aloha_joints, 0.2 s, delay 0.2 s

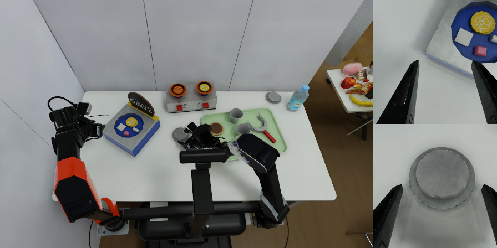R joints 47 119 -51 -37 0 -1, 339 21 33, 59 61 -54, 72 -69 0, 82. L joints 23 80 -67 33 -24 21, 302 384 194, 70 -10 -70, -12 -99 1, 55. Camera -169 40 955, 53 -2 -85, -1 -100 1
[0.400, 1.388, -1.173, 0.573, -0.413, 0.360, 0.59, 0.815, 2.083, -0.894, -0.653, -0.005, -0.017, 0.87]

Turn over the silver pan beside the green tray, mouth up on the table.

[0.400, 1.388, -1.173, 0.573, -0.413, 0.360, 0.60, 0.816, 2.180, -1.008, -0.632, -0.011, -0.014, 0.87]
